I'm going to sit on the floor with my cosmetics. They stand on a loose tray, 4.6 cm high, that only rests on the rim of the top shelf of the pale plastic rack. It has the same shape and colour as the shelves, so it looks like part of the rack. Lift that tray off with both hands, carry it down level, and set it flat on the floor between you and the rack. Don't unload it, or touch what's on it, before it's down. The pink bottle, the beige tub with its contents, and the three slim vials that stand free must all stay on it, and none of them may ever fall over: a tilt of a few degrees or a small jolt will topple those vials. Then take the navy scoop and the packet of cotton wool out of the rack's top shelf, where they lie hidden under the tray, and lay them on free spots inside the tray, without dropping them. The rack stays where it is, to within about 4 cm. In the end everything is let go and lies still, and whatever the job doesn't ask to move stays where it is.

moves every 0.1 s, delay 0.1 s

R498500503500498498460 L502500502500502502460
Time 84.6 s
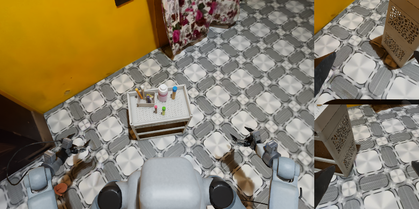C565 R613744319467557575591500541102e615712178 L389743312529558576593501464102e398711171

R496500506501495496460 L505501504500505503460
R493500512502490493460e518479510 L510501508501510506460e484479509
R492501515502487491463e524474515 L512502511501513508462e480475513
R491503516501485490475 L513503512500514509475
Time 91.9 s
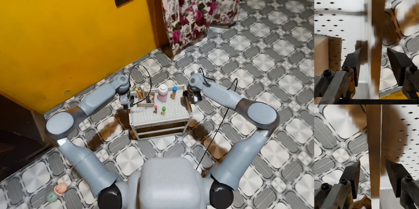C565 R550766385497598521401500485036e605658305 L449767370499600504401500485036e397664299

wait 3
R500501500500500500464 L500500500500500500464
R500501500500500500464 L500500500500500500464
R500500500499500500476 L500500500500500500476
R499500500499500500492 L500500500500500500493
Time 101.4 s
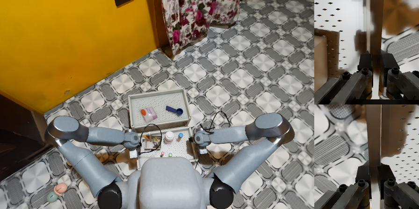C565 R561811320498598521401501485009e617666298 L459812304499600504401500485009e394674300

R499528498 L500528498
R499528498e496524512 L500528499
R499528498 L500528500e505523508
R499529498 L499528499e505523507
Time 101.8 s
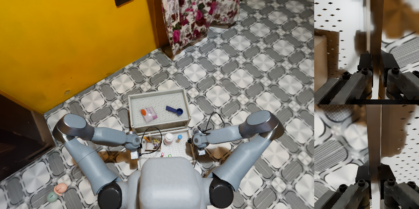C565 R561822320498598521401501485009e615675304 L459823304499600504401500485009e397682304

R499529499 L500528499
R499528499 L500528500
R499528499 L499528500
R499528499 L499528499
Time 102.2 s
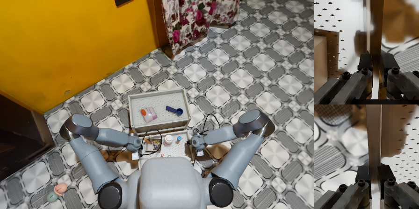C565 R561833320498598521401501486009e612684308 L459834304499600504401500485009e400690307

R498528499 L499528499
R499528499 L499528500
R499529499 L499528500
R499529499 L499528500e517516509
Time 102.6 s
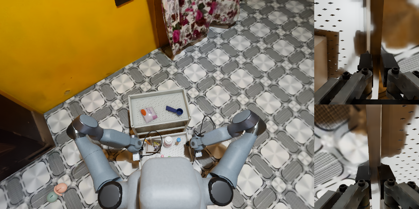C565 R561844320498598521401501485009e608693311 L459845304499600504401500485009e404698310

R498528499 L499528500e520514510
R498528499 L498528500
R498528499 L498528500
R498527499e482519510 L499527500
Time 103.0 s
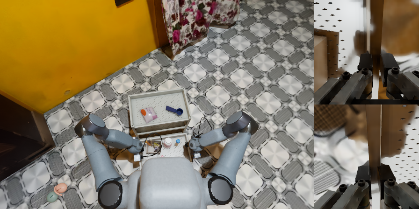C565 R561854320498598520401501486009e605701313 L459855304499600504401500485009e409704313

R499525499e480516511 L499525500e521513507
R499516500 L500516500e521504509
R499513499 L498513500
R498514499 L498513500
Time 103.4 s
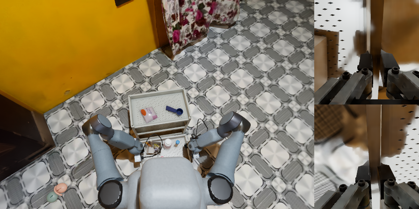C565 R561863320498598521401501485009e598707316 L459864304499600504401500485009e416710315

R498514498e484508507 L499513499
R498511498e482505509 L499511499e518503506
R499509500 L500509500e520500507
R499508500 L498507501
